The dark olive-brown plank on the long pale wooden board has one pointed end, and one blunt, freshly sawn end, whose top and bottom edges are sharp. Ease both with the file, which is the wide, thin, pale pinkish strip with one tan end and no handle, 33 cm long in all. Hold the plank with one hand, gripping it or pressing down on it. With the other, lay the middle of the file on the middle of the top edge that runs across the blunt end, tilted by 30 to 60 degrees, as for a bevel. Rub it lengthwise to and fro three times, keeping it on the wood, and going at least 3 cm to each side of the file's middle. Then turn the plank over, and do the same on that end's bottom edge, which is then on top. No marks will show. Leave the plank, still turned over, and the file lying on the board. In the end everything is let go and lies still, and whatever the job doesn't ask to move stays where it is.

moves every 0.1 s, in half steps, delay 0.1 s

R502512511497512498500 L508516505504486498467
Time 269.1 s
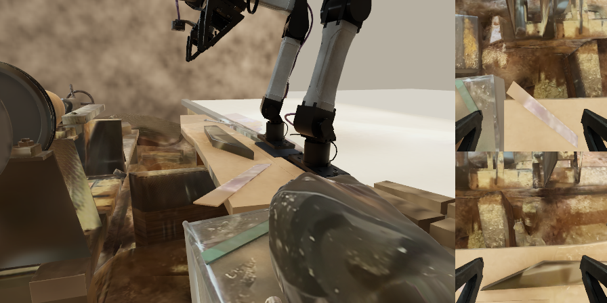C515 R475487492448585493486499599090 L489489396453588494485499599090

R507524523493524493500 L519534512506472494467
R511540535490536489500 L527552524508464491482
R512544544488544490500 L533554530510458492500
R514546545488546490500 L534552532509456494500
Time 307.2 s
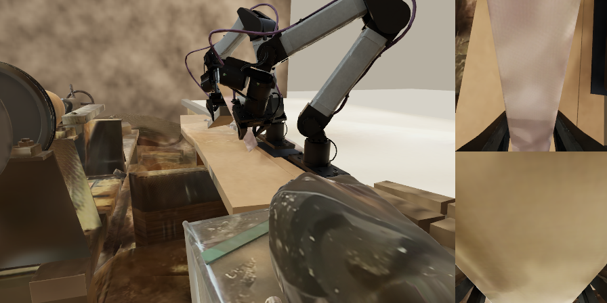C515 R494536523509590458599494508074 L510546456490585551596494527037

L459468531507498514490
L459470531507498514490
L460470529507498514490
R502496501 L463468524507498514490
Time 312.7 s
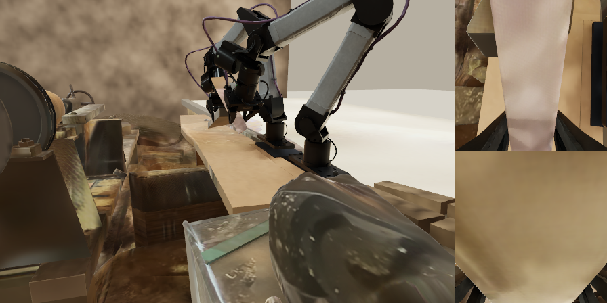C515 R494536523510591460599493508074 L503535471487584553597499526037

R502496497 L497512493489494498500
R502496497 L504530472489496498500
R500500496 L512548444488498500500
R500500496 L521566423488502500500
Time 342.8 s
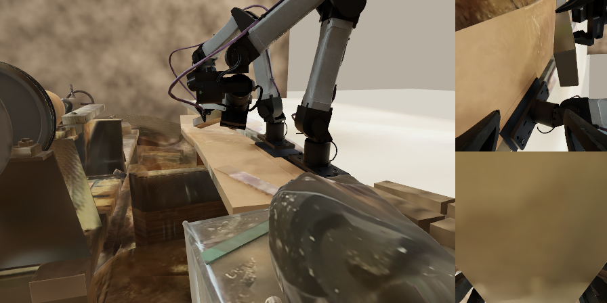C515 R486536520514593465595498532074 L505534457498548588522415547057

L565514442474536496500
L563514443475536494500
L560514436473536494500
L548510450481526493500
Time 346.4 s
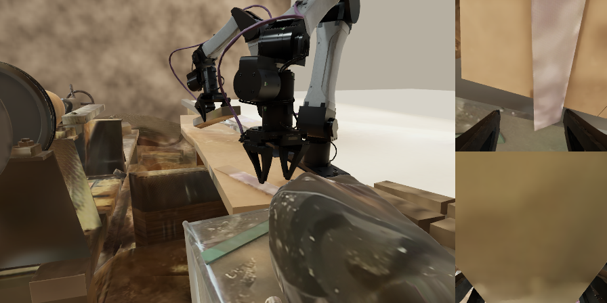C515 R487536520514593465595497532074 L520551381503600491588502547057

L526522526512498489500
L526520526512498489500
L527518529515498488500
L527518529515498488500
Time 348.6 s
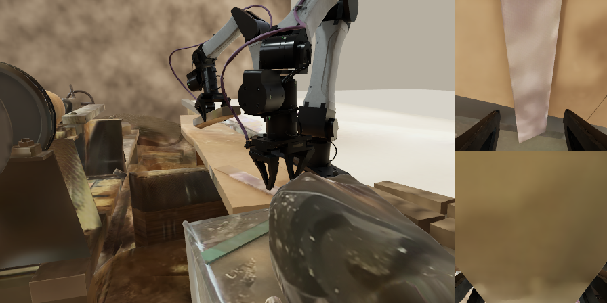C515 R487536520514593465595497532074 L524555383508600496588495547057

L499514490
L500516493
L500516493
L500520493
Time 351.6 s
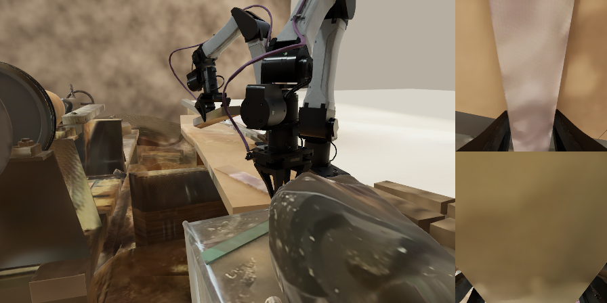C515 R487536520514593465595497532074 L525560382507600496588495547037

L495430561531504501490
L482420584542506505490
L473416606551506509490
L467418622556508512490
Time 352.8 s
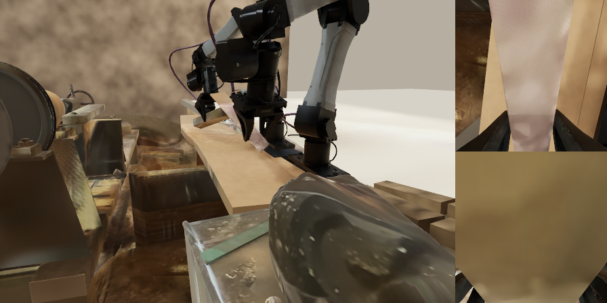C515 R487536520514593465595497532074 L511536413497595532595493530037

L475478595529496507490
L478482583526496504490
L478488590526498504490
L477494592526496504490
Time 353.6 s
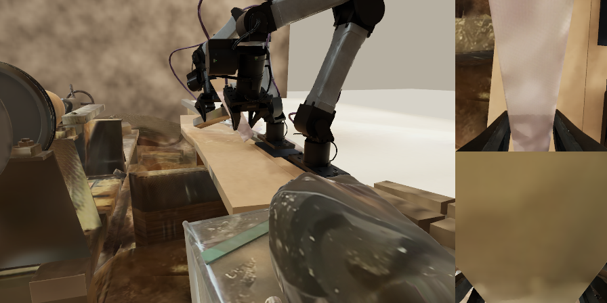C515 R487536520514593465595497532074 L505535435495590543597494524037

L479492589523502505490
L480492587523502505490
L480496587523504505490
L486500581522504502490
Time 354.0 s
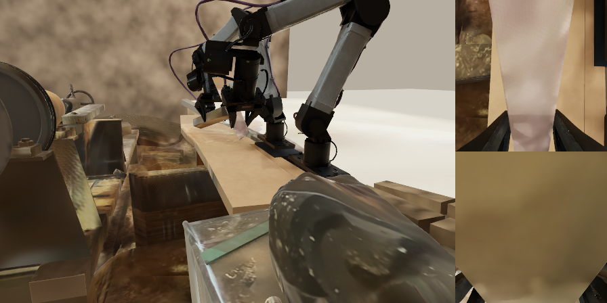C515 R487536520514593465595497532074 L504535446496588546598495519037

L486502570519502503490
L487502561518502502490
L489502555516502501490
L490504546514502500490
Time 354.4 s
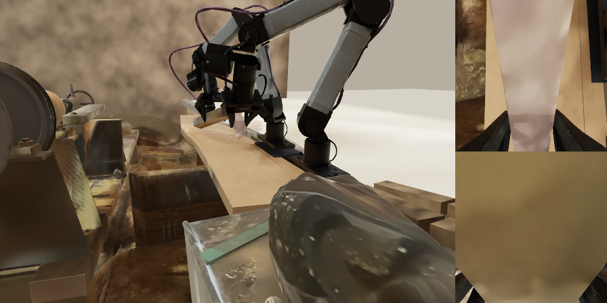C515 R487536520514593465595497532074 L504537454497587549599495515037

L492504542514500500490
L492506538514500500490
L493506536513502499490
L493506536512502500490
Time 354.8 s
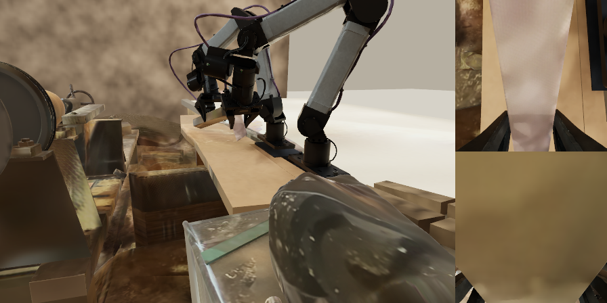C515 R487536520514593465595497532074 L504538458497586550599494515037

L493504536512502500490
L493500529512502500490
L490498522511500502490
L492496521511500502490
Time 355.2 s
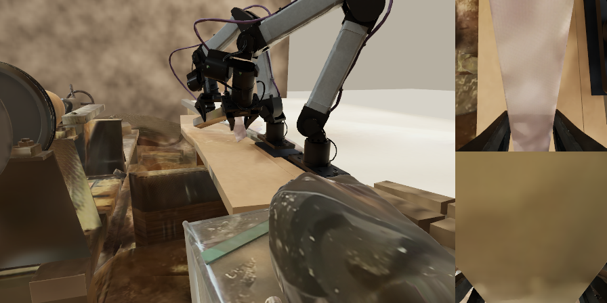C515 R487536520514593465595497532074 L504540460498586551599493514037

L493496519511502502490
L494496517511502502490
L495496518511502502490
L496496517509502501490
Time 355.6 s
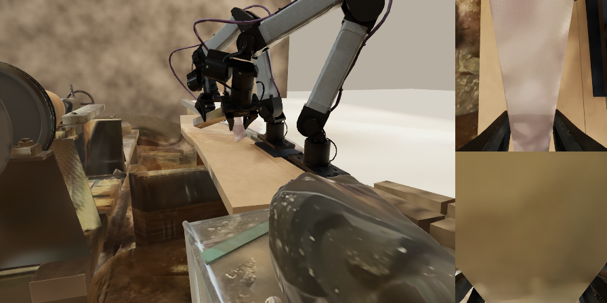C515 R487536520514593465595497532074 L503540460497586551599494515037

L498496515507502500490
L498496511506502499490
L498496506
hold
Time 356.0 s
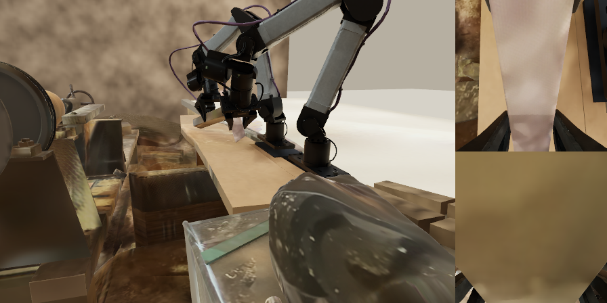C515 R487536520514593465595497532074 L503540462498584554599493514037

hold
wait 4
L498502503501502503490
L496508507501506506490
L501524484501506506508
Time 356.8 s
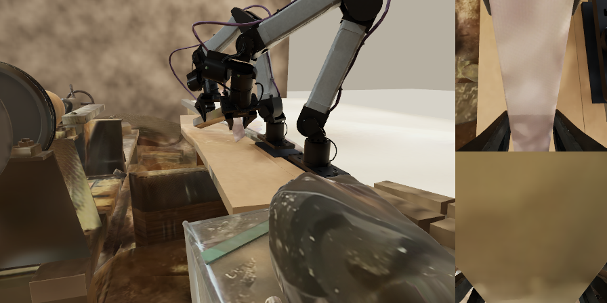C515 R487536520514593465595497532074 L503539463498584555599493513037

L508542458501506506500
L518556435501506503500
L518552438497502501500
L518542452497502498500
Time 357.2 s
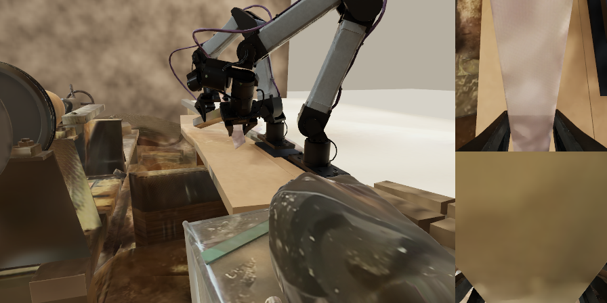C515 R486536520514593465595498532074 L503544457496583556599494514037

L514522483496500495500
L511508505496496491500
L504480543496494491500
L495456575494492491500
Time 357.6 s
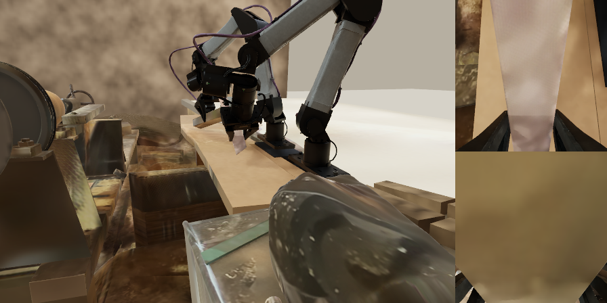C515 R486536520514593465595498532074 L504546455497582557599493515037

L482432595494494498500
L473420599493492503500
R502498497 L475442569495492504500
R502498497 L478466543494492501500
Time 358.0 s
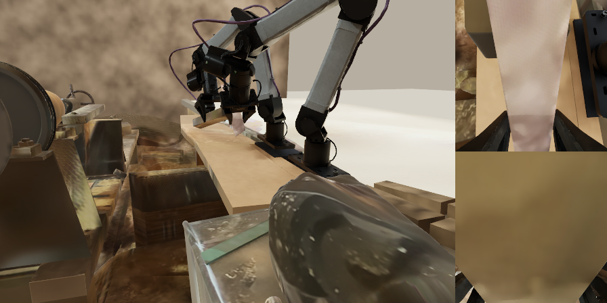C515 R486536520514593466595498532074 L503535472500582557599493510037

R503496495 L488498504494494501500
R503496495 L491516480492498505500
R503496495 L496534455493502507500
R503496495 L503552433495504508500
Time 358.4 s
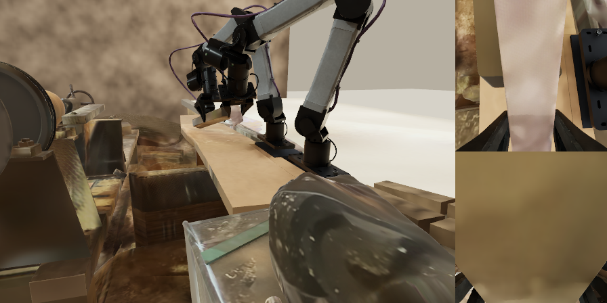C515 R486536520514593466595498532074 L502532476500581558599492510037

R505496496 L512566415493504507500
R504496498 L520574409490504505500
R503496499 L524576411486504503500
L527578410486504500500
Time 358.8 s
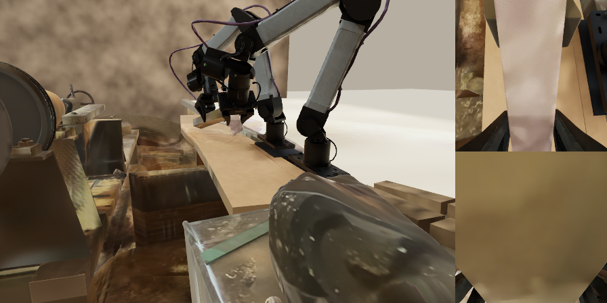C515 R487536520514592465595498532074 L501538465497579561599495511037

L524560432486506500500
L524550447485504498500
R498500503 L522544457487500494500
R497500505 L522532474489496488500
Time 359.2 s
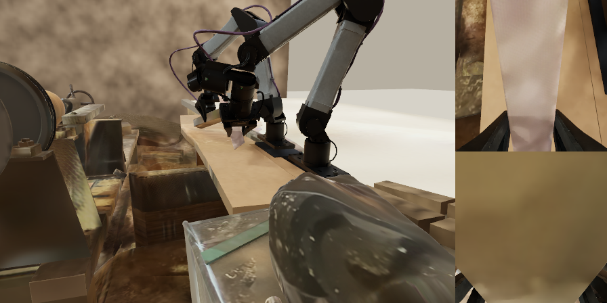C515 R487536519515592464595497532074 L502544456495580559599497513037

R497500505 L518522490488490485500
R497500505 L508490531487492487500
R497500505 L498464565489490488500
R497500505 L485436590490494496500
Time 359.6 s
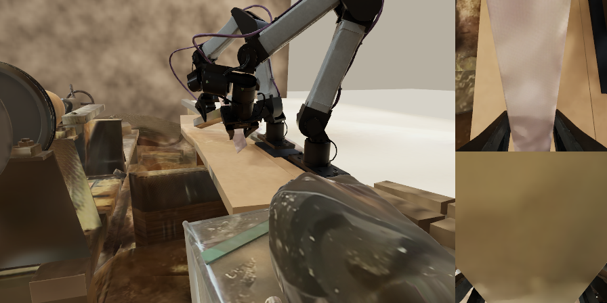C515 R487536519515592464595497532074 L504545459498582558599492514037

R496500502 L476424596493492500500
R496502502 L477444569493492500500
R497502501 L482468543493492500500
L490500501493494500500
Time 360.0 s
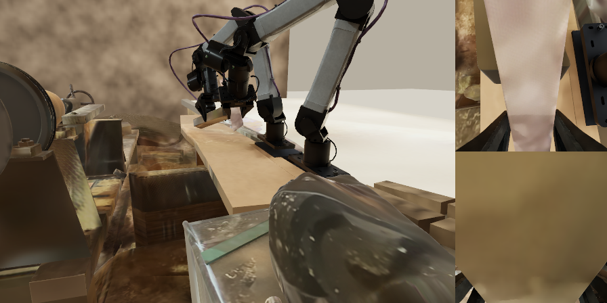C515 R487536520515592465595497533074 L502533475500582558599493510037

L496516481492498505500
L500534455494502506500
L507550433493504507500
L514564414493504507500
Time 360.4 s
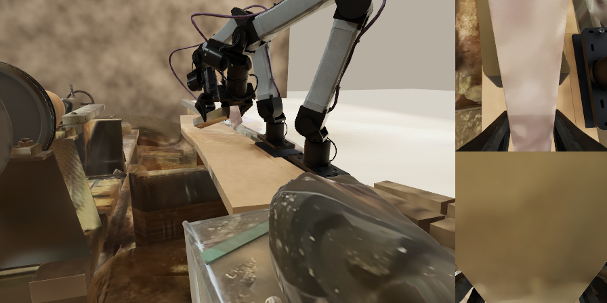C515 R487536520515593465595497532074 L501533474499581558599493511037

L520568413491506506500
L523568415492506505500
L524568418492506502500
L522552440492508502500
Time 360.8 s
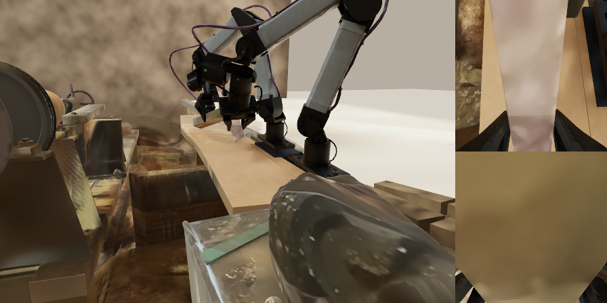C515 R486536520514593465595498532074 L502541461497581559599495513037

L522542455491506499500
L522538462492502495500
L522528481492496490500
L518516495493492486500
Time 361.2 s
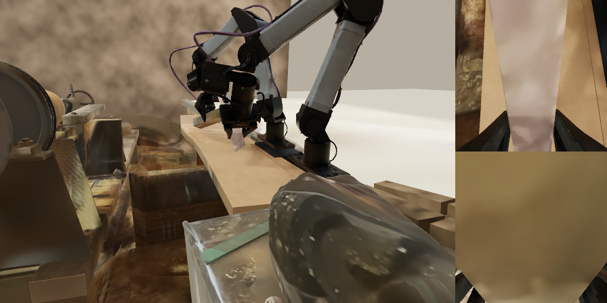C515 R486536520514593465595498532074 L502545455495581558599497514037

L508486536491492487500
L499460568490490489500
L487436594492494495500
L476424596493492500500
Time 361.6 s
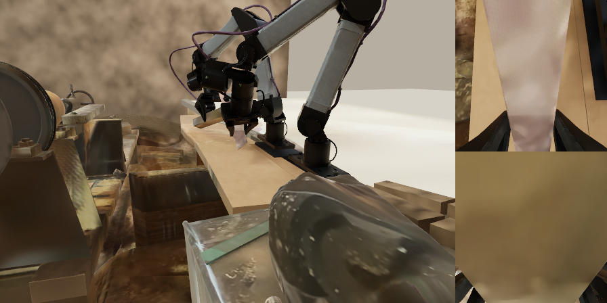C515 R487536520514593465595498532074 L504542463500582557599492512037

L477442569494492501500
L480466542493492500500
L489498502493494500500
L494516480492498505500
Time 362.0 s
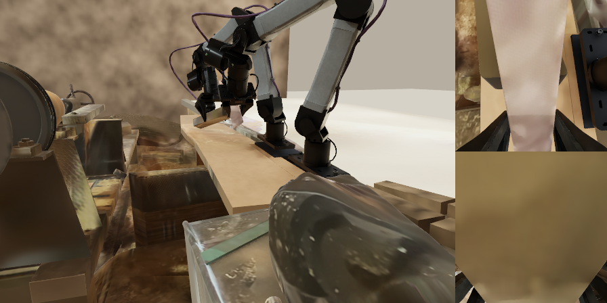C515 R487536520514593466595497532074 L502532476500582558599493510037

L499534454493500507500
L505552432494502506500
L512566415492502505500
L515554436491504504500
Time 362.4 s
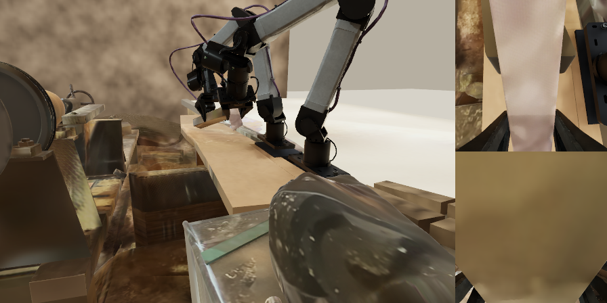C515 R487536520514593465595498532074 L501535471498581559599493512037

L518550443491506504500
L518548445489504502500
L521550442488502500500
L521548445489502498500
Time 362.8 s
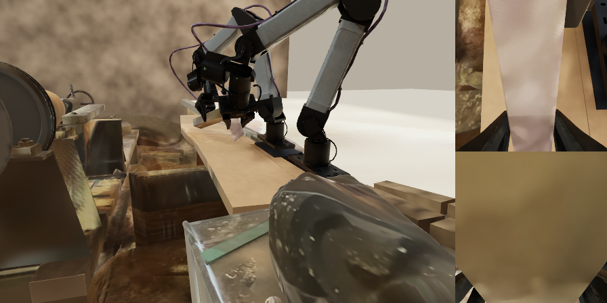C515 R487536520514593465595498532074 L502540463497581559599494512037

L520542454489502498500
L521538459489504498500
L523534467490504496500
L524532470492502495500
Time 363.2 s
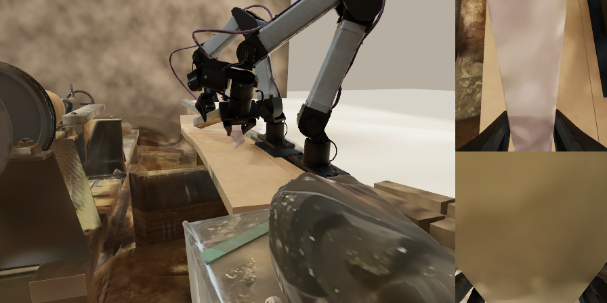C515 R487536520514592465595498532074 L502543458495581559599496513037

L524532473490502494500
L526534471491502492500
L526534471491500492500
L524532473491500492500
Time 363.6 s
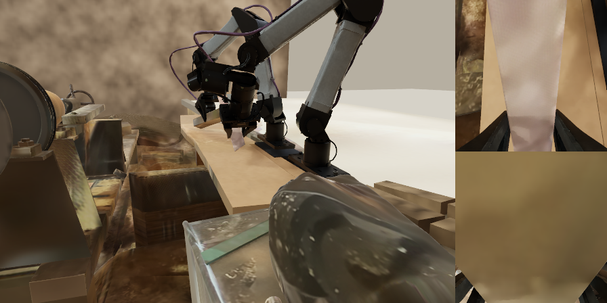C515 R487536520514592465595498532074 L502544455494581559599497513037

L525528480492500490500
L522524483491502492500
L523524486491502492500
L523524486491502492500
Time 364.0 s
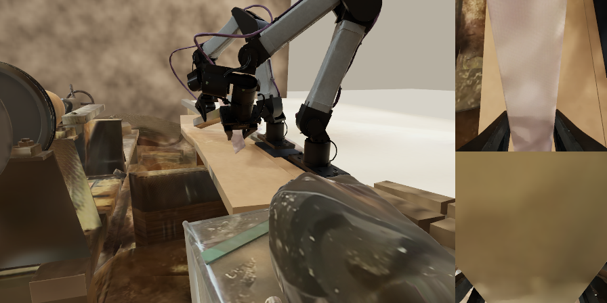C515 R487536520514592465595498532074 L502545454494581559599497514037

L523524486491502492500
L521522485491502492500
L518518487493500493500
L511512490493500496500
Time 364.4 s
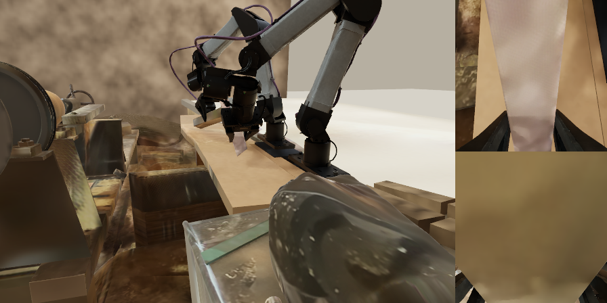C515 R487536520514592465595498532074 L504547454496582558599496513037

L507508493495500497500
L502502497
hold
hold
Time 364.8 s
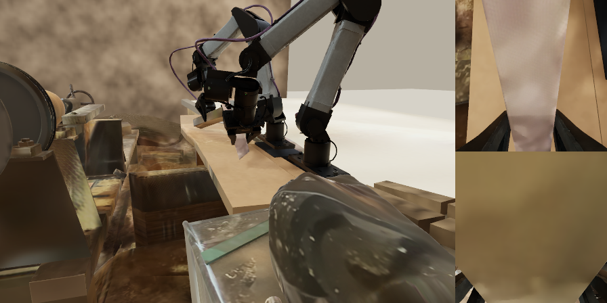C515 R487536520515592465595498532074 L505548452497583555599494513037

hold
L496496502
L496496502
L496496502
L496496502
L496496502
L496496502
L496496502
L496496502
L496496502
L496496502
L496496502
L499496502
L499496502502500501490
L499496502
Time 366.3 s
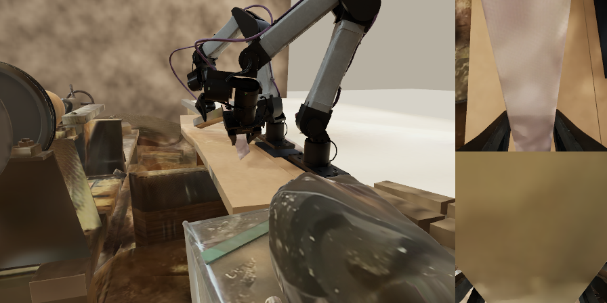C515 R487536520514592465595498532074 L505549452498584555599494513037

L497496501
L497496501
L499498502
L511490486501504498490
L525484468500510496490
R497516508508500503490 L528486442492510497490
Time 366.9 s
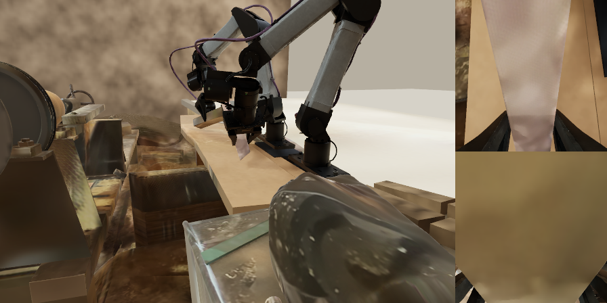C515 R487536520514592465595498532074 L505548451498584555599493514037

R496532514515502507490 L529490428485512498490
R495538516519502507490 L532498435482512498490
R501548517521502508490 L532506428474512496490
R505548515523502508490 L530512420470510495490
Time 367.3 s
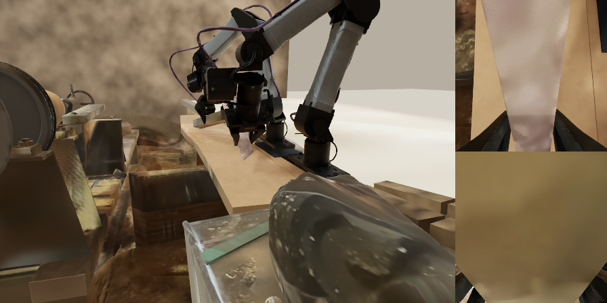C515 R486539520513593467595498531074 L507546440498586550599494514037

R507546514525504509490 L527512413468508494490
R509546515525504509490 L526516407464504493490
R509546515525506509490 L527518406463502491490
R508542517523506508490 L527520413464502489490
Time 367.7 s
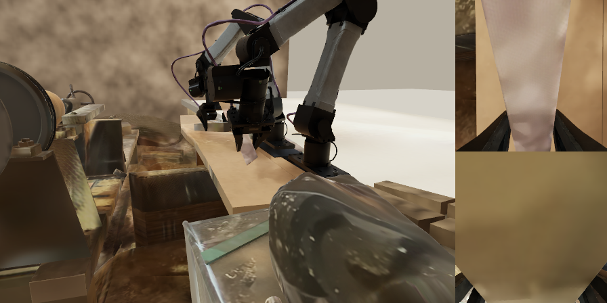C515 R488546519511595472595498532074 L508548427497593537598496517037

R508548517525506506490 L527522410459496486490
R508550517525508506490 L527522410455494485490
R506540516523508505490 L521518430464494489490
R509538513521508504490 L519520436460492489490
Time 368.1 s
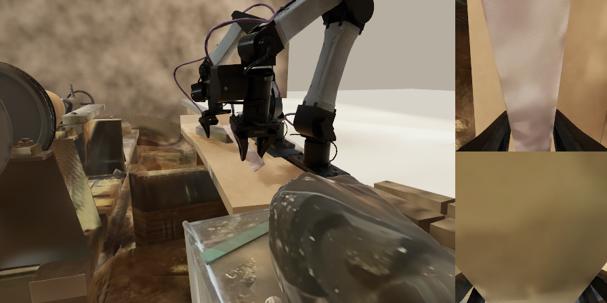C515 R490553519510597478595498532074 L510550414499598520597496522037

R511538509518508505490 L519522441457492489490
R511532509517508504490 L520520454464492489490
R512522508513506501490 L522530466470492491490
R511514505512506500490 L521536475475494491490
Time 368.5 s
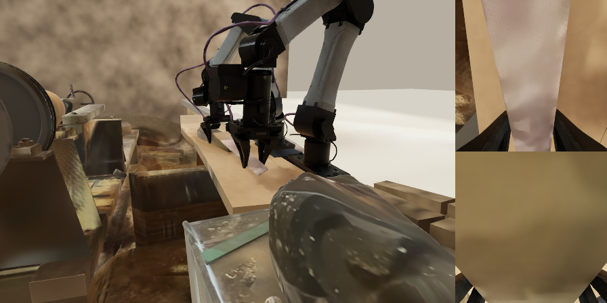C515 R491557518509598482595498531074 L511552406501600504596497526037

R512512503510506499490 L517540480478496493490
R512512503510506499490 L515532484483498494490
R511510505509506501490 L513528487487498494490
R510508506509506501490 L514528490490498494490
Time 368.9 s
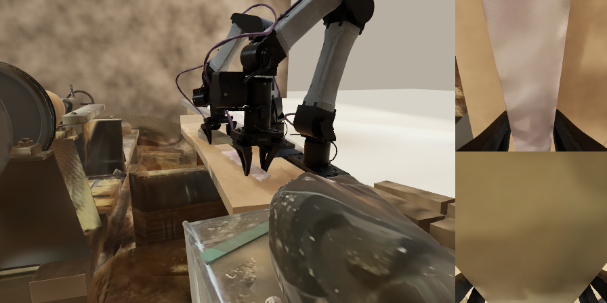C515 R491558518509598482595497531074 L512555404502600497596498527037

R511508505509504501490 L518530495493498493490
R511508505510504499490 L518530497494498491490
R510508506510504499490 L520530499495500492490
R509506508508504498490 L517528499495500492490
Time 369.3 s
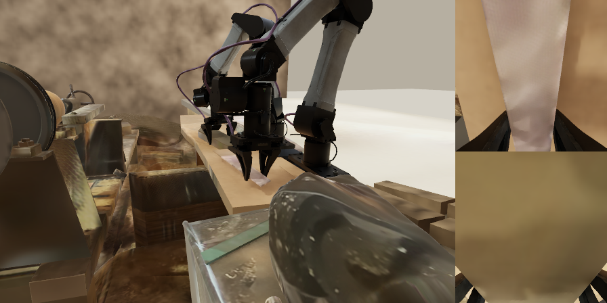C515 R492558517508598483596498530074 L512558403503600496596498528037

R506506509506502499490 L518522497495500492490
R504506509506500499490 L518516497495500492490
R504504509506500499490 L518512497494500494490
R503504507 L520512499495500492490
